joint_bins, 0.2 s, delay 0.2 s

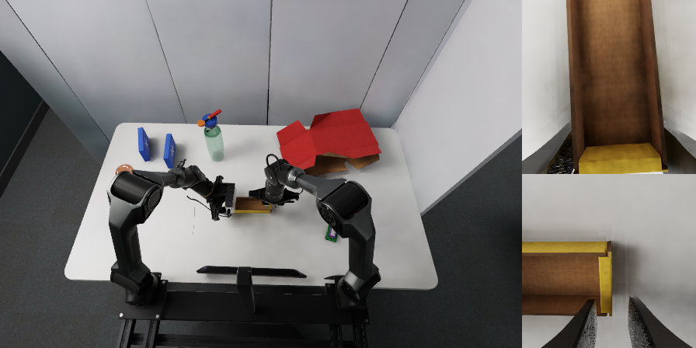R joints 39 113 -69 3 50 38, 277 -74 48, 0 4 -100, -1 -100 -4, 21. L joints -23 114 -54 -52 34 111, 288 81 14, 1 -45 -90, -100 -1 0, 53. Camera -158 -40 978, 51 1 -86, 2 -100 0

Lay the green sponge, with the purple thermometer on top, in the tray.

129 105 147 118 128 142 59 128 128 128 128 128 128 125
